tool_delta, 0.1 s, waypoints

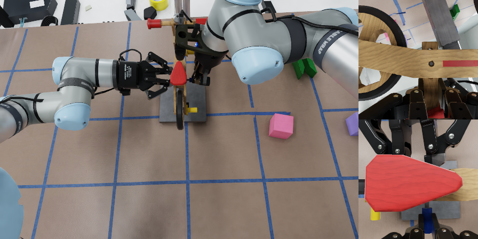R 16 592 396, -26 97 5, 2 -5 100, 12. L -36 573 388, 97 24 7, 1 -33 94, 20. Camera 801, -5 91 41, 100 6 0

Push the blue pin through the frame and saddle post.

R504501500500499500488 L499500500499500500480
